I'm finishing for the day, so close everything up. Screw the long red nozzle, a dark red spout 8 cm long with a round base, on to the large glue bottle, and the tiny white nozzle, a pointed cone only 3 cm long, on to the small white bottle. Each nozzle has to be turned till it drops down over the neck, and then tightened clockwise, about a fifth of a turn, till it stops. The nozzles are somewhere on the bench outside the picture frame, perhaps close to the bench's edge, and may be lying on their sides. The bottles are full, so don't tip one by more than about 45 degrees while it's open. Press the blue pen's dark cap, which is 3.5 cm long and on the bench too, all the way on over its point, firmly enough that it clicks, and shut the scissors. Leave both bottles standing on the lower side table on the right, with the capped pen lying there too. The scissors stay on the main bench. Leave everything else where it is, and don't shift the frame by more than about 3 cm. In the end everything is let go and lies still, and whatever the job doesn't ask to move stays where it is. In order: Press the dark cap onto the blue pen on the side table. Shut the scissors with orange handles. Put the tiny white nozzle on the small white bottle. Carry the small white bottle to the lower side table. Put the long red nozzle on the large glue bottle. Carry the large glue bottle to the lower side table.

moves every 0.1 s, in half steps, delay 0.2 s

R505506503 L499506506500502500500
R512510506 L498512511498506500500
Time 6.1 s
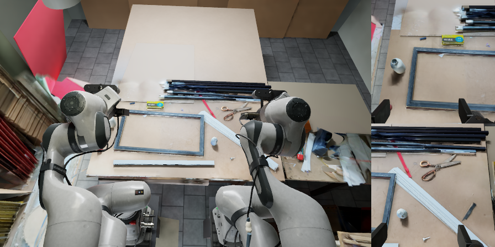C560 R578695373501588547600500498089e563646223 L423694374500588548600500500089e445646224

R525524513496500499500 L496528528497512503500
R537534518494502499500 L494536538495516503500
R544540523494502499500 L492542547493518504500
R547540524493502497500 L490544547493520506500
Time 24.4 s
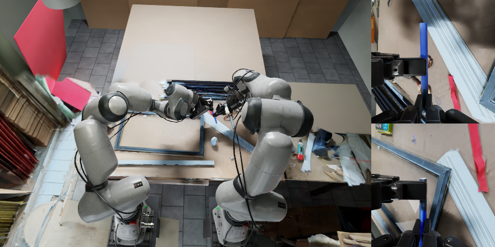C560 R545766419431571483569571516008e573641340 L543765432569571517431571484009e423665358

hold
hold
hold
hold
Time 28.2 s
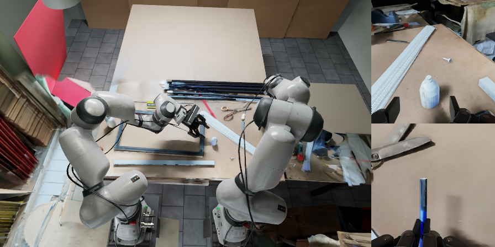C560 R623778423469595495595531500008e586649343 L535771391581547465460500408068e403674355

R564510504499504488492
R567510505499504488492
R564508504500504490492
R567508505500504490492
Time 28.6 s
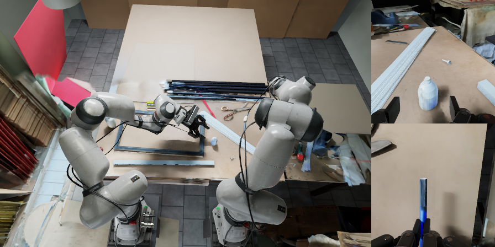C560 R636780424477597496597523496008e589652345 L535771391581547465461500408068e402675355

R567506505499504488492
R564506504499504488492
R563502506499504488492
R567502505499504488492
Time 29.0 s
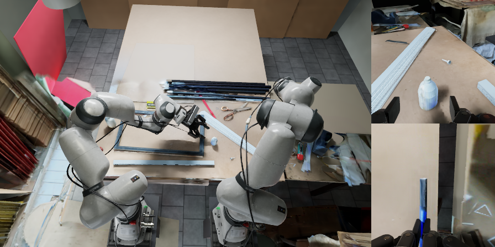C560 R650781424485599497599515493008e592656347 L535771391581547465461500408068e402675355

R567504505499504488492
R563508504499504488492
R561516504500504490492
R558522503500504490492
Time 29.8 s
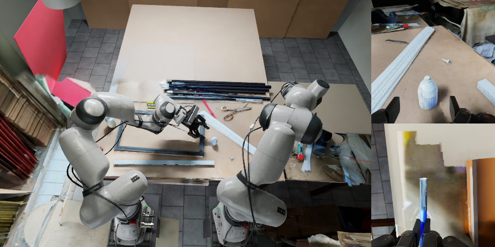C560 R673789425499600498599501488008e598667350 L535771391581547465460500408068e402675355

R504518501
R500522502
R501520504
R501516504
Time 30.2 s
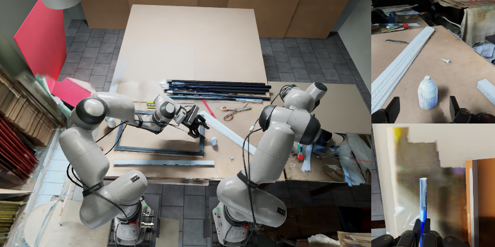C560 R674794425499600497599501488008e600671351 L535771391581547465460500408068e402675355

R502510501
R500512502
R500512502
R501514504
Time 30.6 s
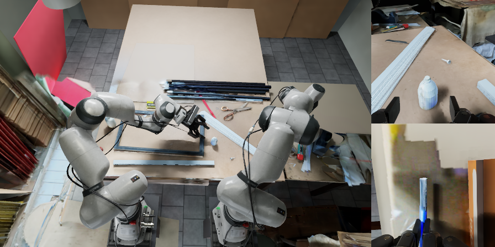C560 R674796425499600497599501488008e600673352 L535771391581547465460500408068e402675355

R501508504
hold
hold
hold
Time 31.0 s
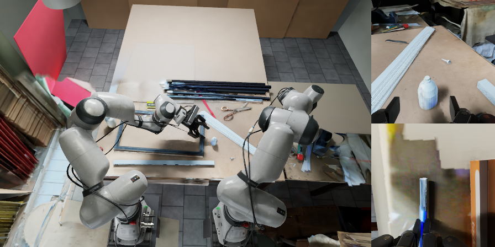C560 R674798425499600497599501488008e600674352 L535771391581547465460500408068e402675355

hold
R500506500
R500512500
R500514500
R502510501
R502506501
R502508501
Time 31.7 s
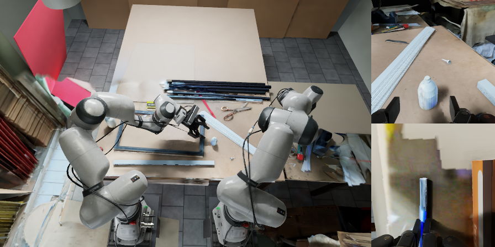C560 R673800425499600497599501488008e601675353 L535771391581547465460500408068e402675355

R500510502
R500512502
R500514500
R500500500
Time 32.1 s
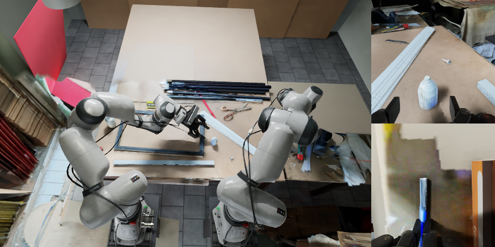C560 R674801426499600497599501488008e601676353 L535771391581547465460500408068e402675355

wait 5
R500498500500500500514
R500498500500500500508
R500478500500500500515
R500462500500500500506
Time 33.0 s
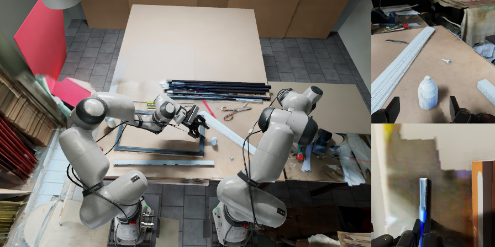C560 R674800426499600497599501488018e601675352 L535771391581547465460500408068e402675355

R500430500498500500508
R498416499
R488420501498492500500
R478436501500486500500
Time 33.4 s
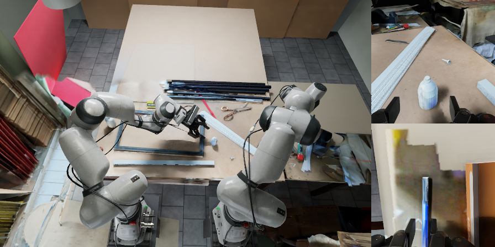C560 R674788426499600498599501488024e599669351 L535771391581547465460500408068e402675355

R462468503500476498500
R452484505500468498500
R445494509500464500500
R447494510500464500500
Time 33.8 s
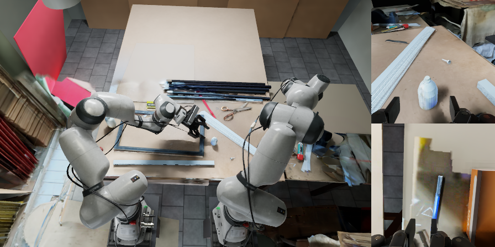C560 R666779428499600497600501506024e595660348 L535771391581547465460500408068e402675355

R449492510500464500500
R447494510500464500500
R445494509500464500517
R446494508500464500517
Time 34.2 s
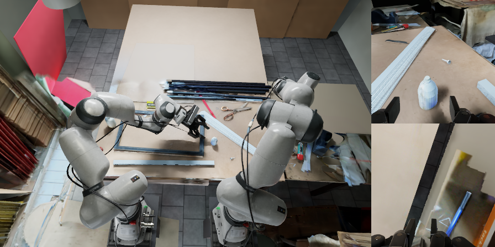C560 R654778430499600497594502534024e591655347 L535771391581547465460500408068e402675355

R446494508502464500537
R447494510502464500528
R448494508500462500526
R447494510500462498517
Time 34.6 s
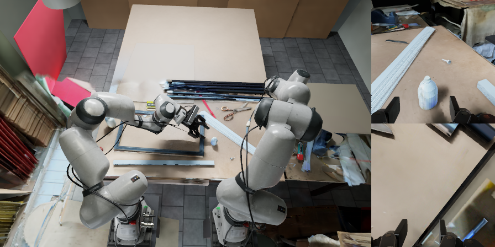C560 R642776433500600498581501559054e588651345 L535771391581547465460500408068e402675355

R447494512500464500508
R446494508500464500500
R449494510500464500500
R449494510502464500500
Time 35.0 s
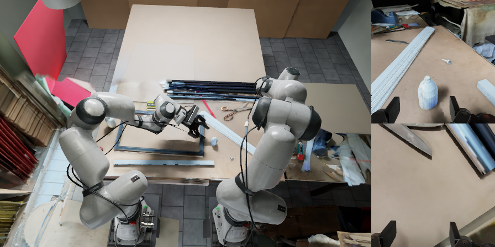C560 R630775435500600498561502579071e584648344 L535771391581547465460500408068e402675355

R445496511500464500500
R448494508500464500500
R449492510500464500500
R449494510500464500500
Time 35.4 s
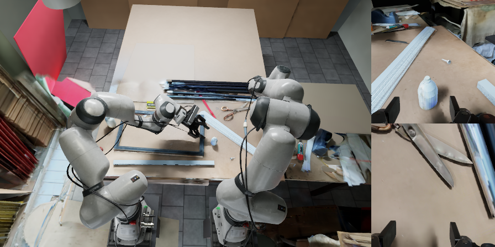C560 R619774438500600499536501593071e582646343 L535771391581547465460500408068e402675355

R449496510500464500500
R447496512502464500500
R447494510502464500500
R447492510500464500500
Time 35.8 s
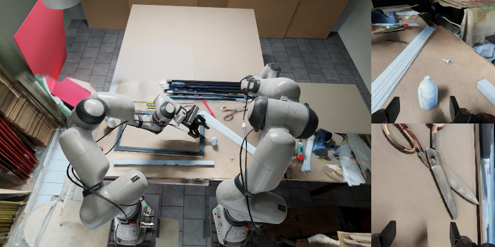C560 R607773440500600499509501600071e579645342 L535771391581547465460500408068e402675355

R453494509500466500500
R461496509500472500500
R470496505500478498500
R477498505500482498500
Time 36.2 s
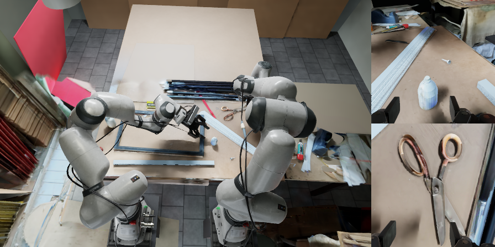C560 R596772442500600500483500599071e577643342 L535771391581547465460500408068e402675355

R481498505500486500500
R486498503500488500500
R488498503500490500500
R488498503500492500500
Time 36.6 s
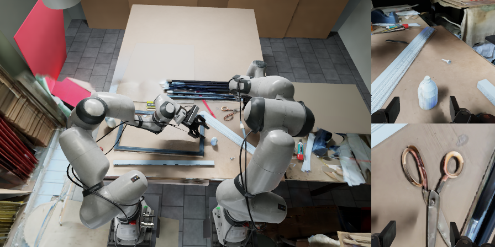C560 R591772443500600500471500596071e576643342 L535771391581547465460500408068e402675355

R494498501
R496498501500494500500
R492498502500492498500
R490500502500494500500
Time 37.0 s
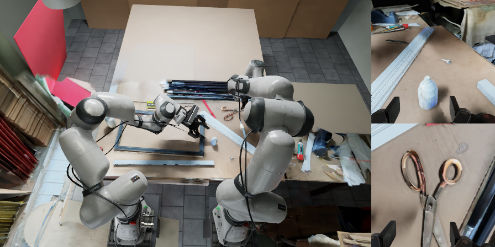C560 R589771444500600500466500594071e576643342 L535771391581547465460500408068e402675355

hold
hold
hold
hold
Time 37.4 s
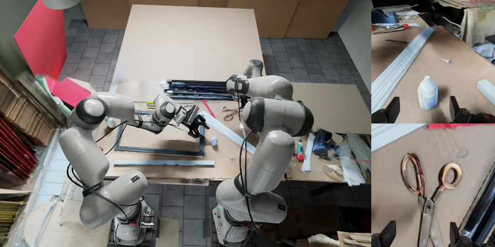C560 R588771444500600500463500593071e576643342 L535771391581547465460500408068e402675355

hold
R500508498
R497516497
R490536494
R486548493
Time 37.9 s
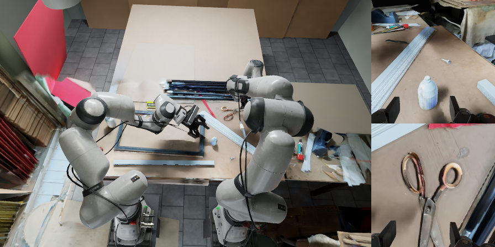C560 R587772444500600500464500593071e576644343 L535771391581547465460500408068e402675355

R486558493500498498500
R490552494
R495534497
R498526499
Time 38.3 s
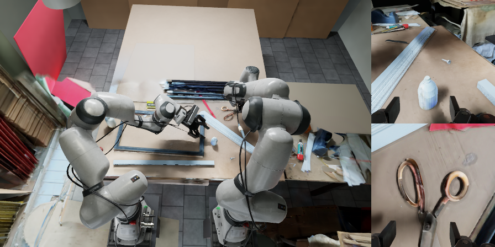C560 R584783442500600500463500593071e576647345 L535771391581547465460500408068e402675355

R500524498
R500528498
R500520500
R502514500
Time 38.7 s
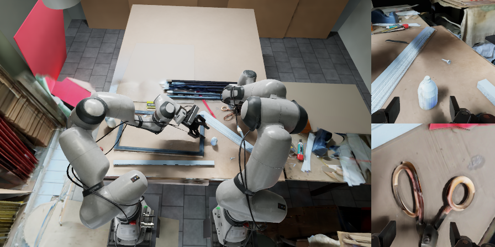C560 R583789441500600500463500593071e576650348 L535771391581547465460500408068e402675355

R504512501
R502516501
R502510501
hold
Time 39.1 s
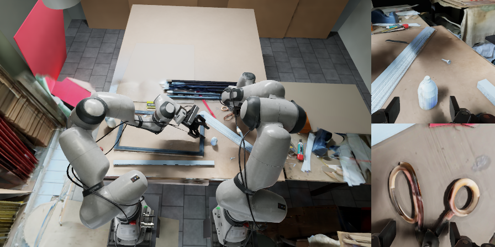C560 R583792441500600500463500593071e576651349 L535771391581547465460500408068e402675355

R502498501
R502496501500500498490
R502494501500500498490
R502494500500500500481
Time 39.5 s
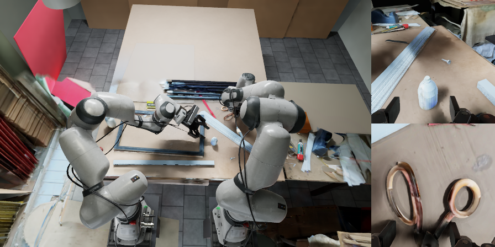C560 R583792441500600500463500593068e576652349 L535771391581547465460500408068e402675355

R501494498500500500488
R501496498500500500480
R500496498500500500489
R500496498500500500479
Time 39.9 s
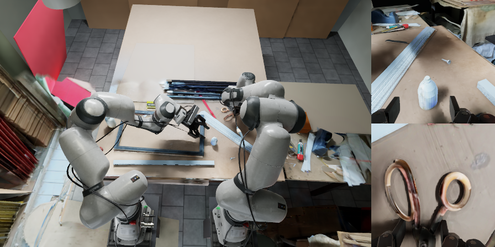C560 R583791441500600500463500593048e576651349 L535771391581547465460500408068e402675355

R500498498498500500488
R500498498498500500477
R498500500500500500487
R498500500500500500478
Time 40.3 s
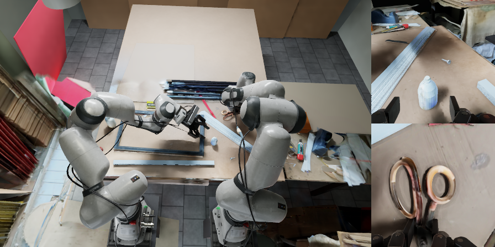C560 R584790441500600500463500593026e576651348 L535771391581547465460500408068e402675355

R500504498500500500482
R500502500500500500478
R500502500500500500478
R500502500500500500478
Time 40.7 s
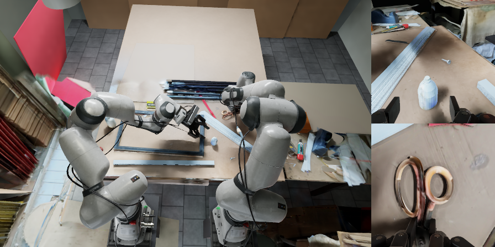C560 R583790441500600500463500593021e576651348 L535771391581547465460500408068e402675355

hold
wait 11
R500500500500500500514
R500498500500500500507
R500478498500500500520
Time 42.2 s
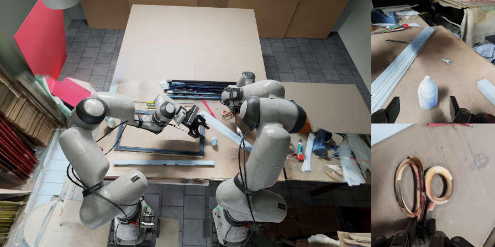C560 R583790441500600500463500593021e576650348 L535771391581547465460500408068e402675355

R500458498500500500512
R499444486500500500510
R496446474
R495468454
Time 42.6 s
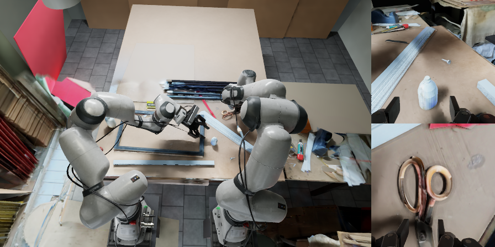C560 R583783441501600500463500593041e575647345 L535771391581547465460500408068e402675355

R495484442
R493496436500502502500
R493498436
R493494436502502501495
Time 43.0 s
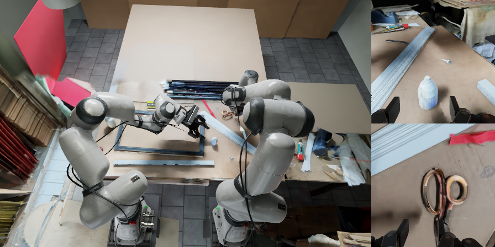C560 R583780430501600499463501593041e574639338 L535771391581547465460500408068e402675355

R493494434502502500495
R493496434502502500487
R493496436500502500491
R495496435500502500492
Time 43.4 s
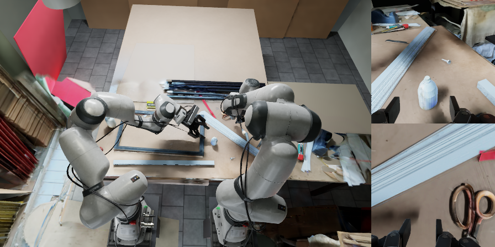C560 R581780416500600500465501594033e573633331 L535771391581547465460500408068e402675355

R495496435
R493496434
R493496434
R495496435502502501500
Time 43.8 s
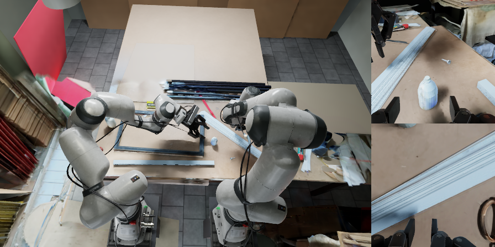C560 R580780402501600499466501594025e571628323 L535771391581547465460500408068e402675355

R495496435
R495496435
R493496436
R493496436502502500500
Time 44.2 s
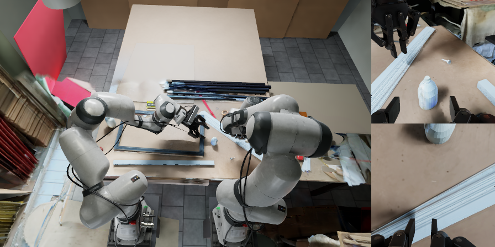C560 R579780388500600500467500594025e569624315 L535771391581547465460500408068e402675355

R493496434
R494496440
R495496450500502500500
R497498462
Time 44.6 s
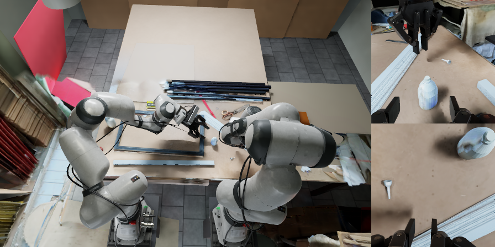C560 R578779375500600500468500595025e567622307 L535771391581547465460500408068e402675355

R497498470
R498496474
R499496478
R498498484
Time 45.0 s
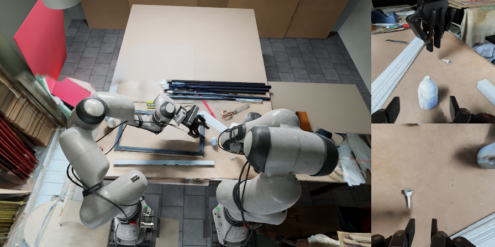C560 R577779368500600499469501595025e565620302 L535771391581547465460500408068e402675355

R499498486
R498498490
R500496490
R499498488
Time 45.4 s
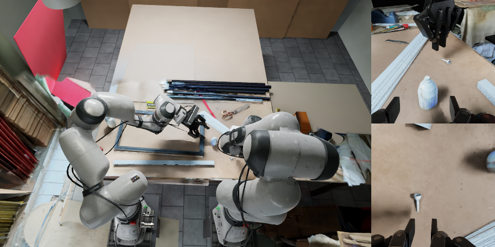C560 R577779364500600500469501595025e564620299 L535771391581547465460500408068e402675355

R499498488
R499498494
hold
hold
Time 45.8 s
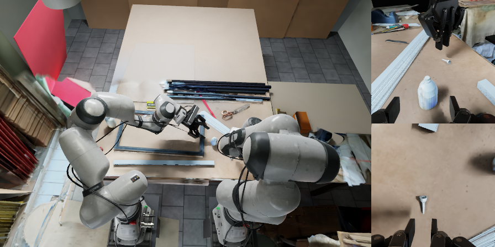C560 R577779362500600500469501595025e564619298 L535771391581547465460500408068e403675355

hold
R496502499 L504506499
R491508496 L507510496
R483522490 L517522492
R481532488 L527530492
R484538491 L534538488
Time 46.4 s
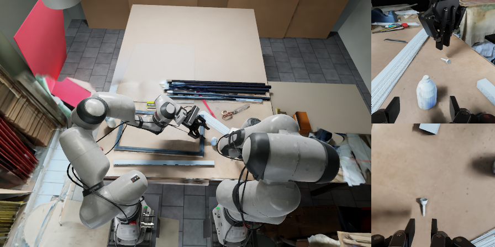C560 R575781361500600500469500595025e564620300 L536773390581547465460500408068e404676356

R491536496 L536538488
R498522499 L523522493
R500512502 L519516495
R500506502 L518514496
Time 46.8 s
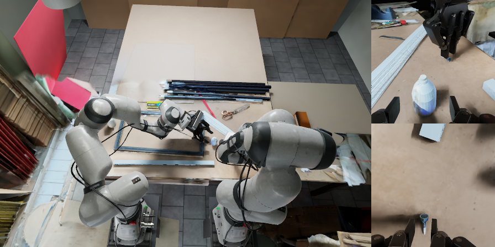C560 R573788359500600500469500595025e567622308 L543780387581547465460500408068e408681359

R500510500 L525520492
R500508500 L518514496
L512508499
L508506500
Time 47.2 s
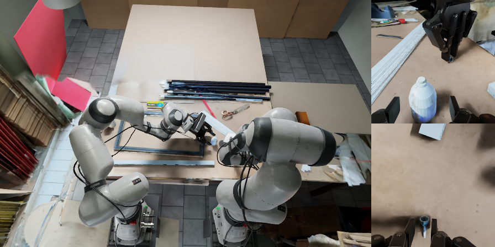C560 R573789359500600500469500595025e568623310 L547783385581547465460500408068e410683361

L513510495
L516512496
L512510499
L510508500
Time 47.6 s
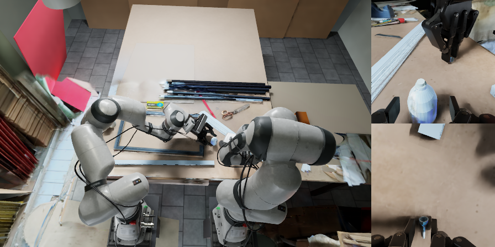C560 R573789360500600500469500595025e568623311 L548784384581547465460500408068e411685361

L510508498
L508506498
L504504501
hold
